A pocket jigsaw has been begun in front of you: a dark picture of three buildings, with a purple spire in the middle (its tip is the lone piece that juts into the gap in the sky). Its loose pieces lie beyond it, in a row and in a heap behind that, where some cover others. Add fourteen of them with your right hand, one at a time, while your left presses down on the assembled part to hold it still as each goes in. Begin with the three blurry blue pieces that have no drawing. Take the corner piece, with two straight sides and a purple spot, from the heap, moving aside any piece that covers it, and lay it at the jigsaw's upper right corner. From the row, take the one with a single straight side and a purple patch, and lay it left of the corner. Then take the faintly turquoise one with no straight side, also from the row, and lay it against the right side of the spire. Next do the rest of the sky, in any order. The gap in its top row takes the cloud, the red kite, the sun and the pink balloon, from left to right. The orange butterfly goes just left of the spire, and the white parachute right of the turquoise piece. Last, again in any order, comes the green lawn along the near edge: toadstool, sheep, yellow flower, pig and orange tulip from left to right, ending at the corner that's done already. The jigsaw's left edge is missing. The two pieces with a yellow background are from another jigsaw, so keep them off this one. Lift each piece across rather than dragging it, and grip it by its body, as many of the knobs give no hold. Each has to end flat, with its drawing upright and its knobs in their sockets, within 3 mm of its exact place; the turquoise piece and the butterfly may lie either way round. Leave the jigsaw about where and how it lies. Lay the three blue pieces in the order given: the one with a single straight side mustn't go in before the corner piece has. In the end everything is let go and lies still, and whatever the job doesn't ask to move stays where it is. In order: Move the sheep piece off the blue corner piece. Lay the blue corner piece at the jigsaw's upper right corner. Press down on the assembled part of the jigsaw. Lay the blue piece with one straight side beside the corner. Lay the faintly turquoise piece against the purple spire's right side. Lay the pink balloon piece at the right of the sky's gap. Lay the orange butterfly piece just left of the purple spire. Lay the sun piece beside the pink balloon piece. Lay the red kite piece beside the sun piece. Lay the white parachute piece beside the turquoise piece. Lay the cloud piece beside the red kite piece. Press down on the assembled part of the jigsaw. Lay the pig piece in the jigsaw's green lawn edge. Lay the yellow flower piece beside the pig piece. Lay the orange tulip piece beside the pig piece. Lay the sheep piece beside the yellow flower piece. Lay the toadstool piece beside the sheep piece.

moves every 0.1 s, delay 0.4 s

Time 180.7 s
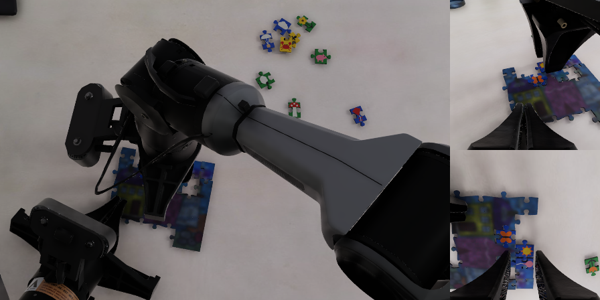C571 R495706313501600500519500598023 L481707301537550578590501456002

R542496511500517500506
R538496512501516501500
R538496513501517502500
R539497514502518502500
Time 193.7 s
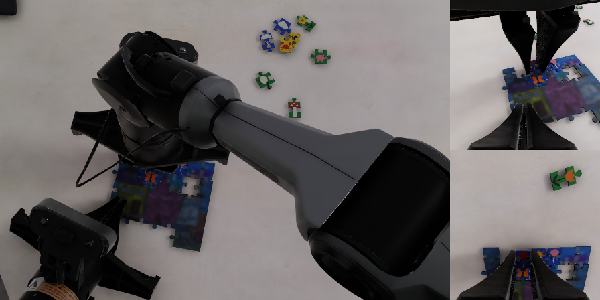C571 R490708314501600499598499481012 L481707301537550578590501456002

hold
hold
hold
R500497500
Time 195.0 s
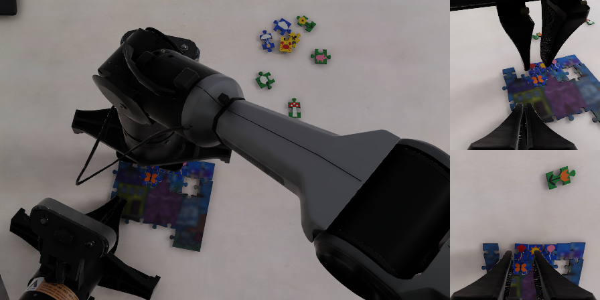C571 R491705314501600499598499482019 L481707301537550578590501456002

R529494534500492500486
R528498532500492500500
R529501532500492500500
R529501532500492500505
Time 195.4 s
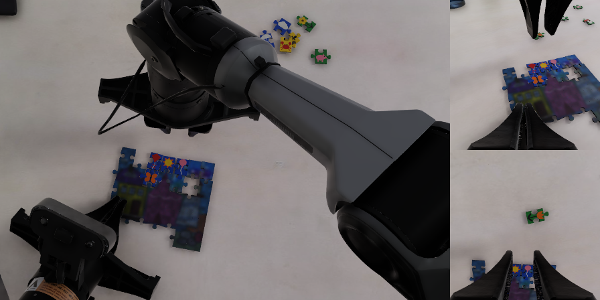C571 R498701324500600500600499491014 L481707301537550578590501456002

R529500532499492500505
R528499532500492500505
R526499529500493501505
R522499525501494501500
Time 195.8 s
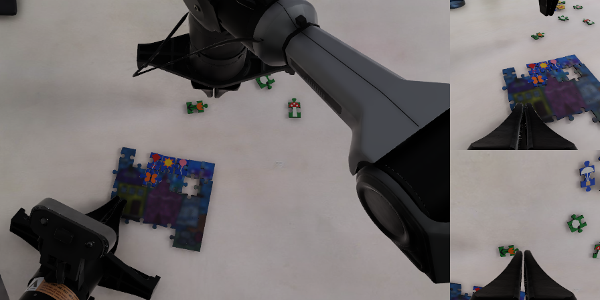C571 R508701335500600500600500499001 L481707301537550578590501456002

R518499521501495501500
R511499513500496501500
R508501510500495501500
R507503509499495501500
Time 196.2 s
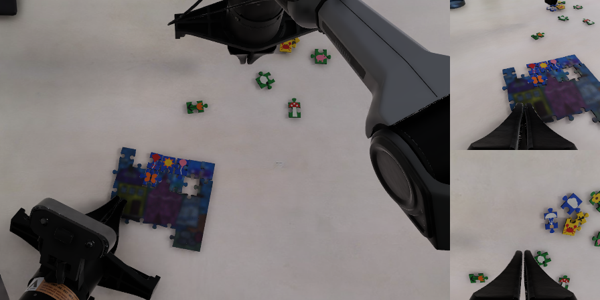C571 R517702346500600501600500507001 L481707301537550578590501456002

R507503509500495501500
R506503509500495501500
R503501507500497501500
R501502505499496501500
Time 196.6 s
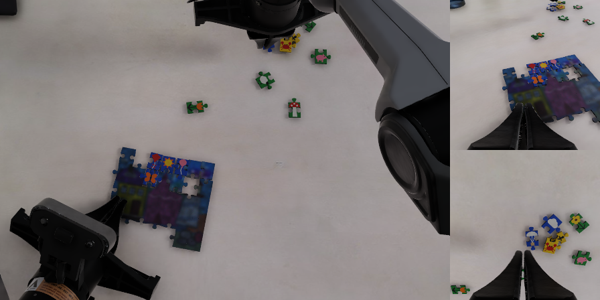C571 R521703350500600502599500512001 L481707301537550578590501456002

R499503503499496501500
R499505502499495500500
R499506501498495500500
R499503502499496501500
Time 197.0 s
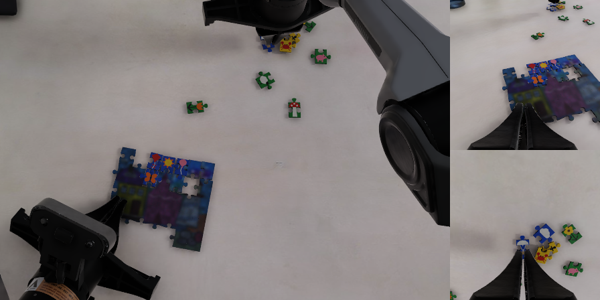C571 R523705352500600501599500517001 L481707301537550578590501456002

R498500501
R499498501
R499497501
R499497501
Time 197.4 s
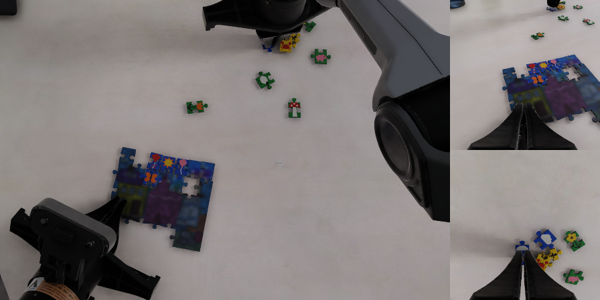C571 R523707353501600500598499522001 L481707301537550578590501456002

R499498501
R499498502
R499498502
R500498501
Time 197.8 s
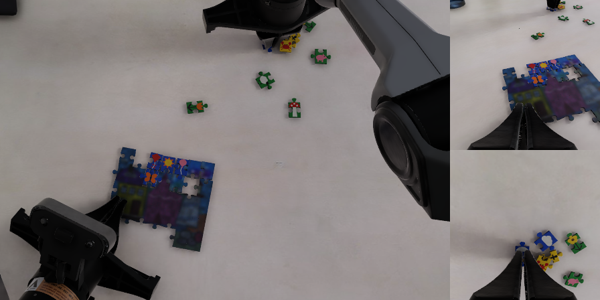C571 R523707353501600499597499523001 L481707301537550578590501456002

hold
hold
hold
hold
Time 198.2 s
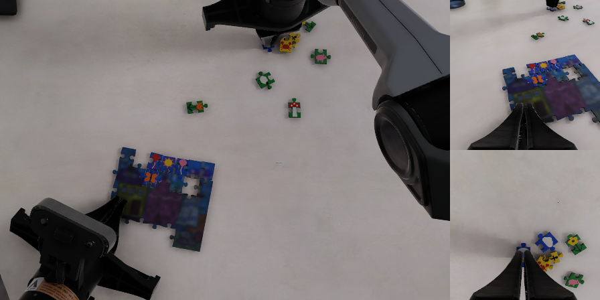C571 R523707353500600500597500523001 L481707301537550578590501456002

R500502500
R500505500
R500506500
R501508499
R501508498
R501507499
R500506499
R500505500
R500505500
R500505500
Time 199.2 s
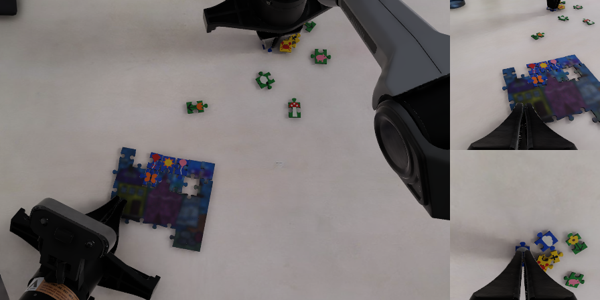C571 R523708353500600499597500523001 L481707301537550578590501456002

R499504499
R497502500
R495501500
R494501500
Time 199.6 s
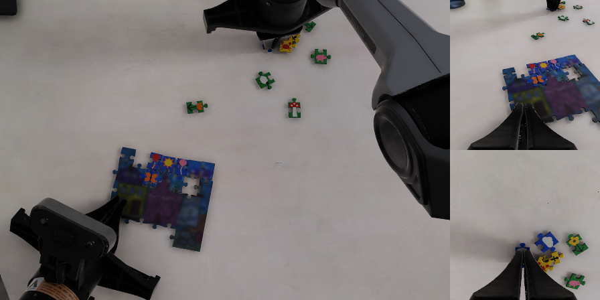C571 R523708353500600499597500523001 L481707301537550578590501456002

R492501500
R491501500
R493501499
R494501498
R495501498
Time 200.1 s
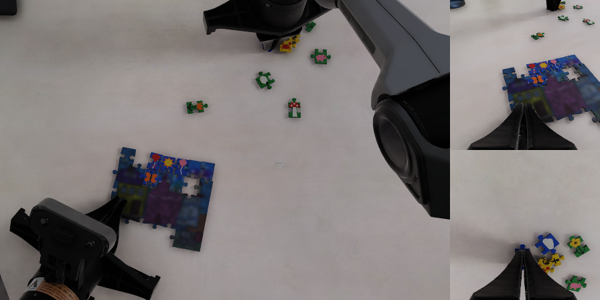C571 R523709353500600499597500523001 L481707301537550578590501456002

R495501498
R495497498
R496494498
R498490498
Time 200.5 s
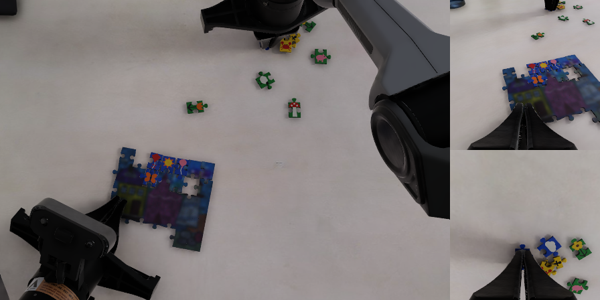C571 R522709353500600500597501523001 L481707301537550578590501456002

R499486499501501500500
R500487500
R500488501
R500489501
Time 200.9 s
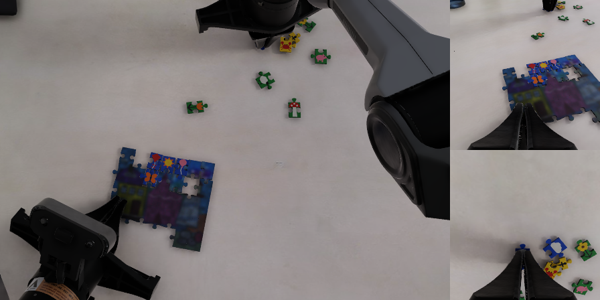C571 R521709353500600500597501524001 L481707301537550578590501456002

R500490501
R501492499501500500519
R502494497500500500519
R502498497500500500509
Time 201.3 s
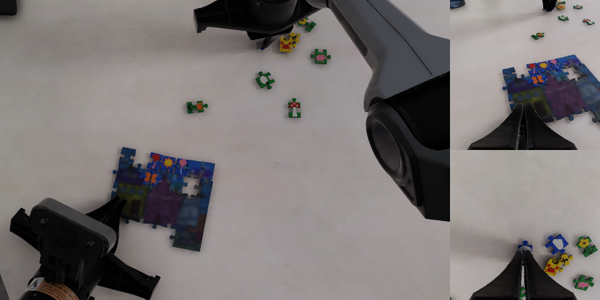C571 R520708353500600499597500523001 L481707301537550578590501456002

R502502497
R502501499
hold
R501498501
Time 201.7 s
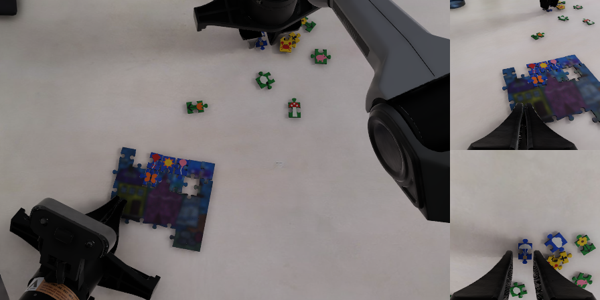C571 R520707352500600500597501523019 L481707301537550578590501456002

R501498501
R501498501
hold
R501498501
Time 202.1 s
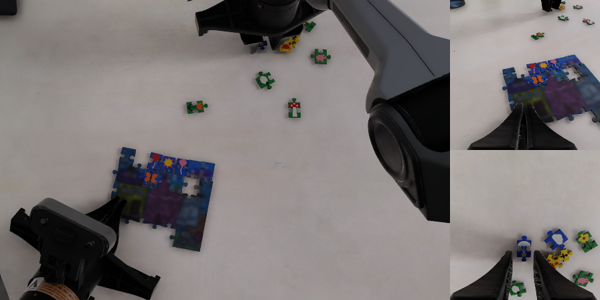C571 R521708351500600498597500523019 L481707301537550578590501456002

R500498501
hold
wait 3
R501501502
R500501504
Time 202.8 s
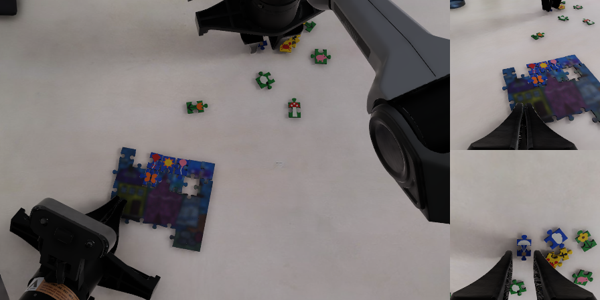C571 R521707352500600499597500523019 L481707301537550578590501456002

R500501504
R501502504
R501508502
R501512501
R501511501
R501509501
R501508500
R502507499
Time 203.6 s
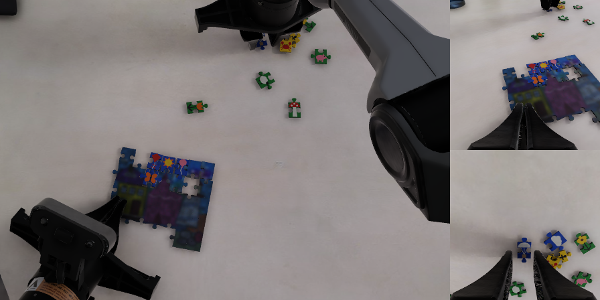C571 R521707352500600500597501523019 L481707301537550578590501456002

R502507499
R502506499
R502505499
R501503500
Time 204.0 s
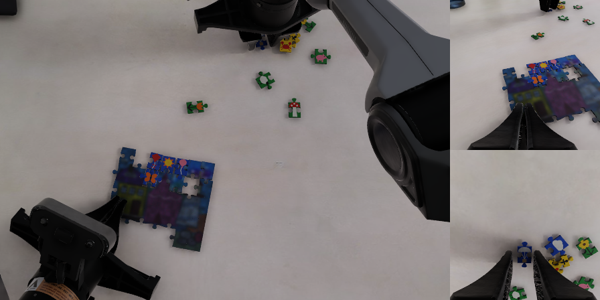C571 R520708353499600500597501523019 L481707301537550578590501456002

R501502500
R501502500
R501502500499500499490
R501502500499500499490
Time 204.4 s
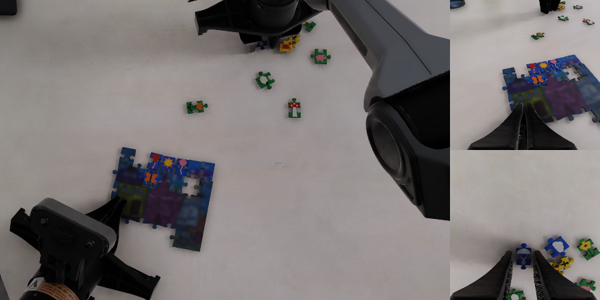C571 R521709353500600499597501523019 L481707301537550578590501456002

R500502499499500499494
R499501498
hold
hold
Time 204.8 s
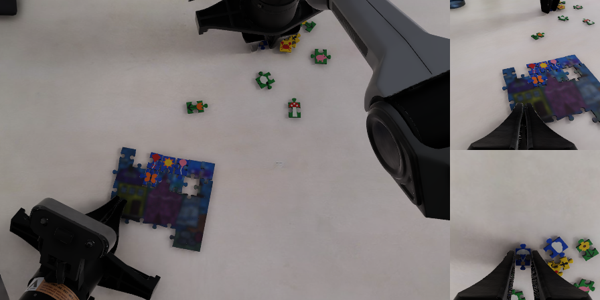C571 R521709353500600500597501522014 L481707301537550578590501456002

R499499499500499500506
R499496499
R499490500
R499485500502500500500
R496479493501503501500
R492474487501506501500
R487475475501508500500
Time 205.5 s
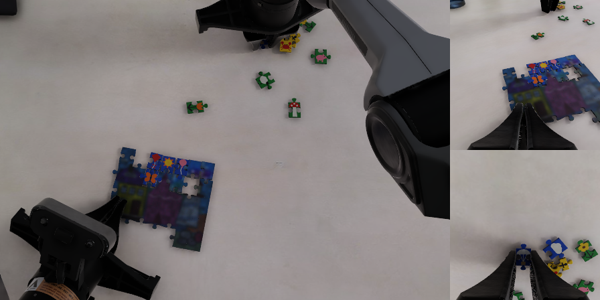C571 R521709353500600499597500522012 L481707301537550578590501456002

R482479466501508500500
R480483462501507500500
R480486463502507501500
R479488465503507502500
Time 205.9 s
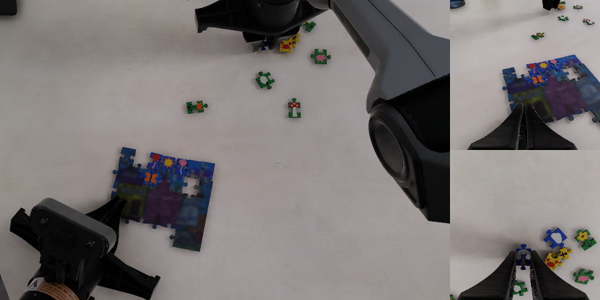C571 R520706351500600499598500518012 L481707301537550578590501456002

R480490467503507502500
R480491467503507502500
R479491465503507502500
R480491466503507502500
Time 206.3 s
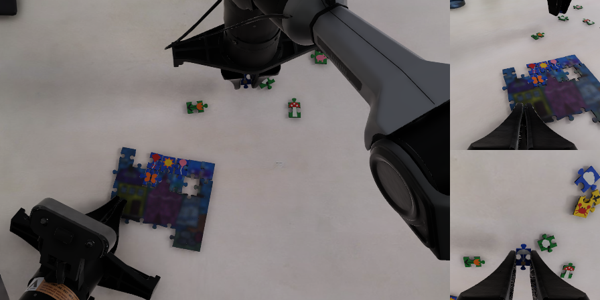C571 R515704336502600496599499511012 L481707301537550578590501456002

R480491466504508502500
R481491469504507502500
R483492473503506502500
R486492478503505502500
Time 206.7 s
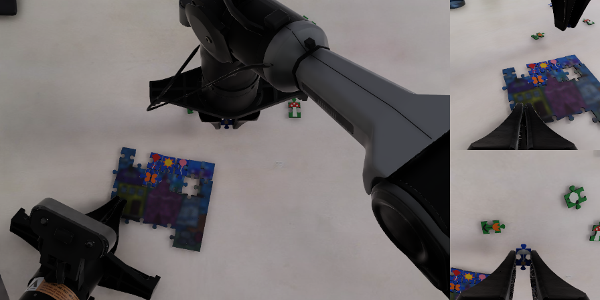C571 R509704324502600496600498504012 L481707301537550578590501456002

R491491488503503502500
R493494491503504502500
R494496492503505502500
R494497492503505502500
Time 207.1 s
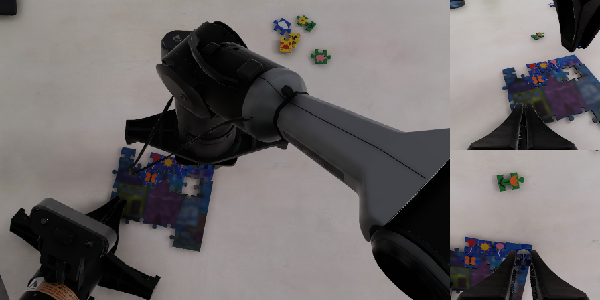C571 R504704312502600497600497497012 L481707301537550578590501456002

R494496493502505502500
R495494496502503502500
R497496499502503502500
R498499501502504502500
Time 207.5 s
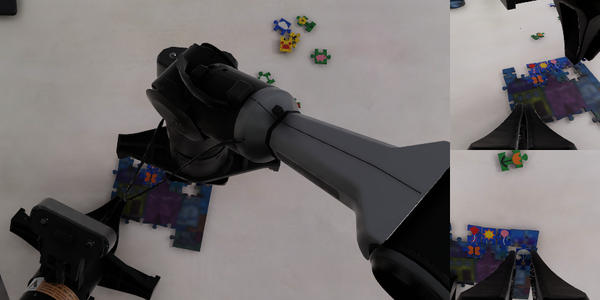C571 R503704308503600497600497491012 L481707301537550578590501456002

R498501501502505502500
R498502501502505502500
R499501500502503501500
hold
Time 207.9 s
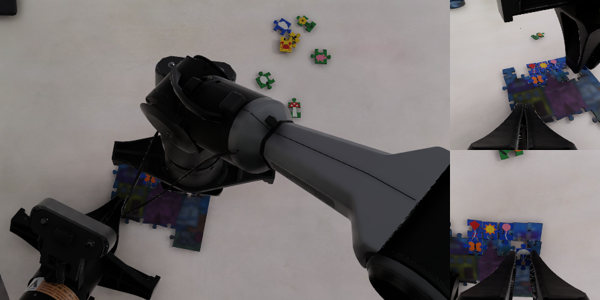C571 R502705306502600498599497488012 L481707301537550578590501456002

R499498500
R499497500
R499497501
R500497501
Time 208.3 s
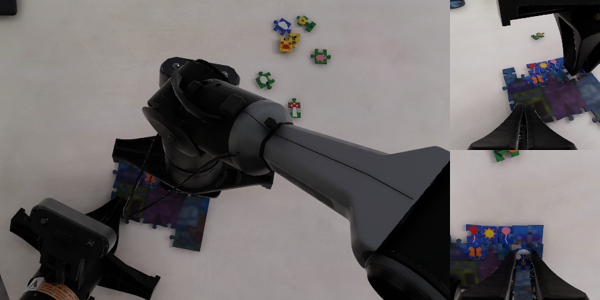C571 R501707307501600498599498483012 L481707301537550578590501456002

R500497501
R500497500
R499497501
R499497501
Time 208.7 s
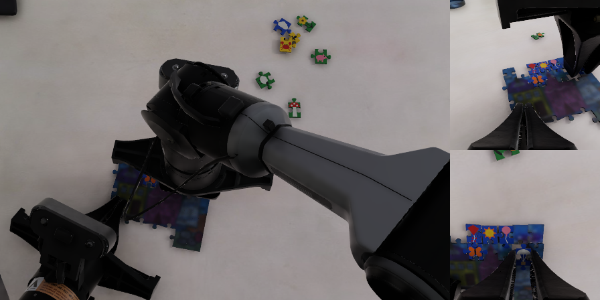C571 R501707306502600499599498483012 L481707301537550578590501456002

R499498500
hold
hold
hold
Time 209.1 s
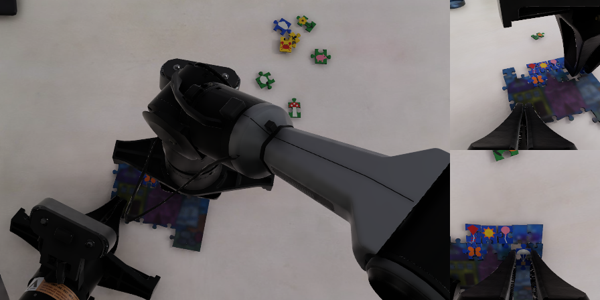C571 R501707306501600499599499483012 L481707301537550578590501456002

hold
R500501500
R499502500
R499503500
R499504500
R500505500
R500506499
R500507499
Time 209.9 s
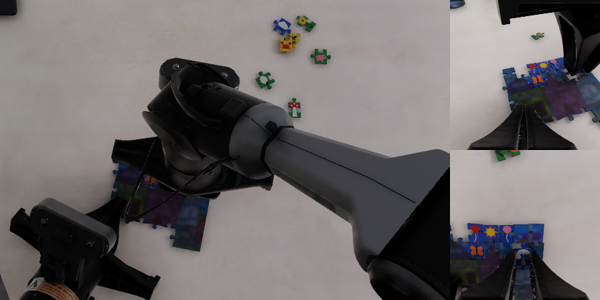C571 R501706306501600500599499483012 L481707301537550578590501456002

R501507499
R501507498
R502507498
R502507498
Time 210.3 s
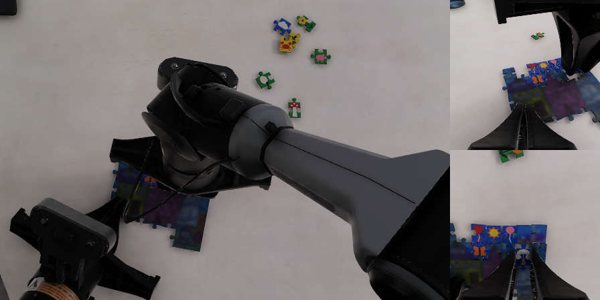C571 R500706307500600501599500483012 L481707301537550578590501456002

R502507498
R502506498
R502505499
R501503499
hold
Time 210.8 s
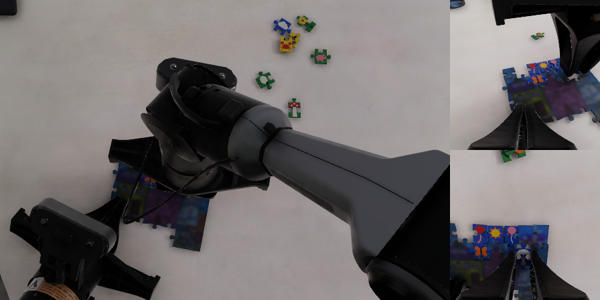C571 R500707307500600501599500483012 L481707301537550578590501456002

hold
hold
hold
R500500500500500500514
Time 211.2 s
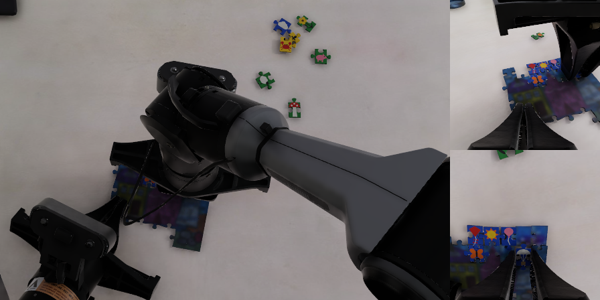C571 R500708306501600500599499483012 L481707301537550578590501456002

R500500500500500500506
hold
hold
hold
hold
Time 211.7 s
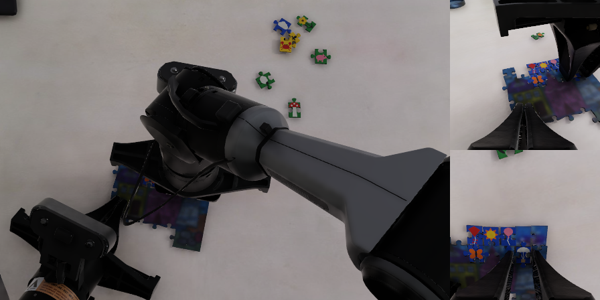C571 R500708306501600500599499483019 L481707301537550578590501456002

hold
R500498500
R500495500
R500489500
R500484500
R503478508500492501500
R505474515501483501500
R512477527501479501500
R517482534501480501500
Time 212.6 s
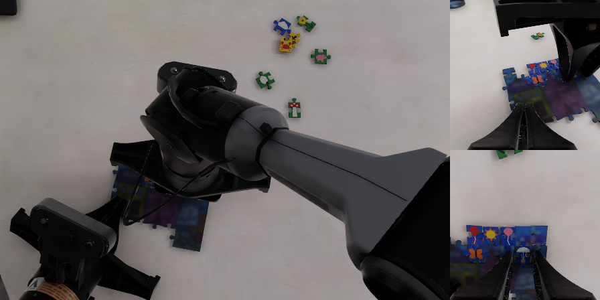C571 R501708306501600500599499483019 L481707301537550578590501456002

R518486535500483501500
R519491536500483500513
R520496537499482500513
R519498534499483500507
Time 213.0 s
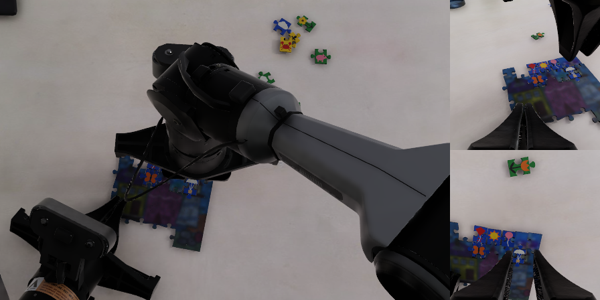C571 R503703311501600500600499499019 L481707301537550578590501456002

R520498535499483500500
R520497536499483500500
R518497534499484501500
R519497535499483501500
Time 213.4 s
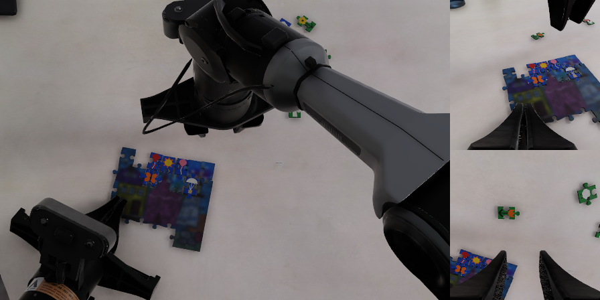C571 R508701324500600501598500518031 L481707301537550578590501456002

R519498536499482501500
R518497533500483501500
R518497532501484501500
R516497530502485501500
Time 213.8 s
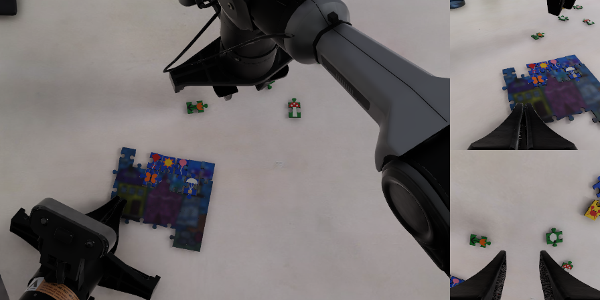C571 R515702336501600500593499536031 L481707301537550578590501456002

R515497528502487502500
R513496524502489502500
R508496515501493502500
R505498511501491501500
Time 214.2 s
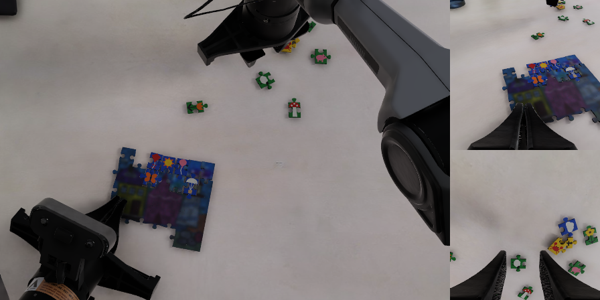C571 R520702348501600501585499553031 L481707301537550578590501456002

R504500510501488501500
R504501510501487501500
R504500510501489501500
R503501507500490501500
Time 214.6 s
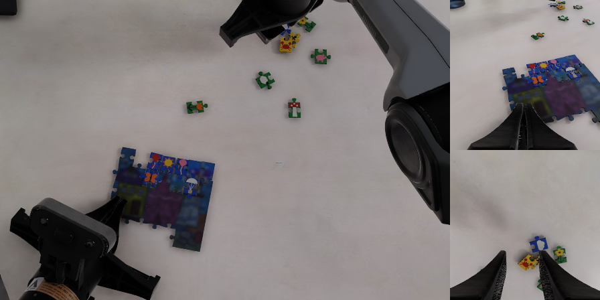C571 R524703355500600503578498563031 L481707301537550578590501456002

R501502505500489501500
R500503503499488501500
R499503503499488501500
R499500503500492501500
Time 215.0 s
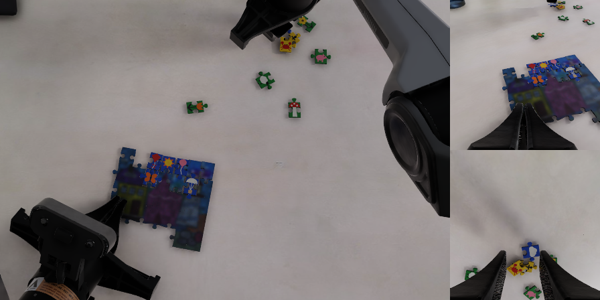C571 R526705357500600503569498573031 L481707301537550578590501456002

R499497503500496501500
R499496503
R499495502
R499495502
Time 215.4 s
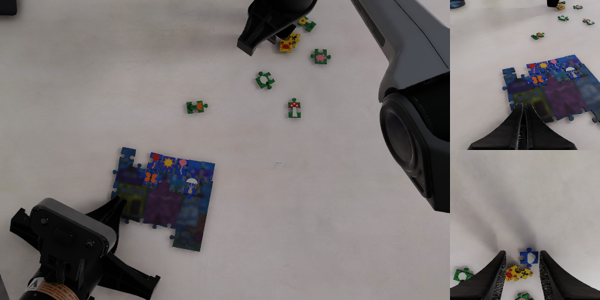C571 R526708357501600502559498581031 L481707301537550578590501456002

R499495502
R500496502
R500497501
R501498500
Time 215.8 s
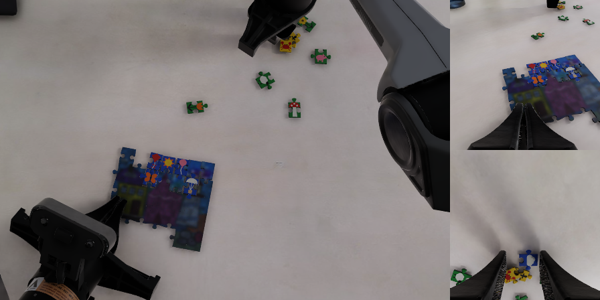C571 R526708357500600502557498582031 L481707301537550578590501456002

hold
hold
hold
R501501500
